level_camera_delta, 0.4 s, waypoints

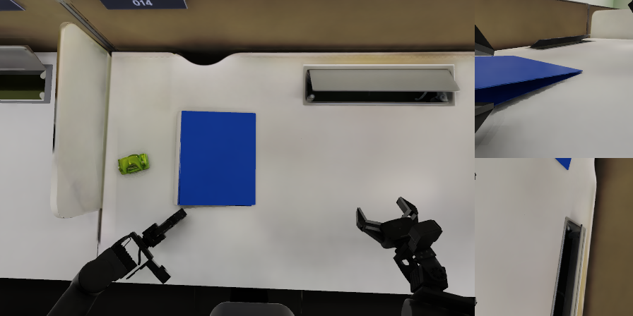R 348 723 -65, -20 61 77, 97 1 25, 107. L -213 813 -120, 73 34 59, -27 94 -21, 50. Camera 868, -4 100 7, 100 4 0

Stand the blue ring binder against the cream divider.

L541511535500501500501
